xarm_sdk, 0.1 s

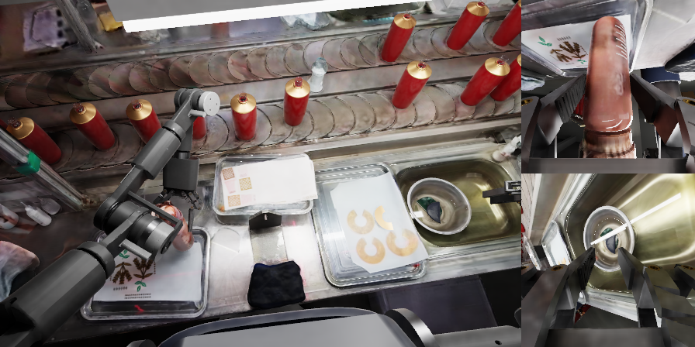R 375 -718 231, 22 53 -82, -32 -75 -58, 35. L 368 205 295, -75 20 -64, -25 -97 -1, 60. Camera 70 15 1171, 44 -5 -90, -11 -99 0
right.set_servo_cartesian([375.3, -717.7, 231.3, -144.8, -0.1, -22.8])
right.set_gripper_position(393)
left.set_servo_cartesian([368.2, 205.2, 294.8, -179.1, 50.4, -13.6])
left.set_gripper_position(683)

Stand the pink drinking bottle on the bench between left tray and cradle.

right.set_gripper_position(411)
left.set_servo_cartesian([332.0, 151.5, 291.8, -179.9, 50.8, -3.8])
left.set_gripper_position(223)
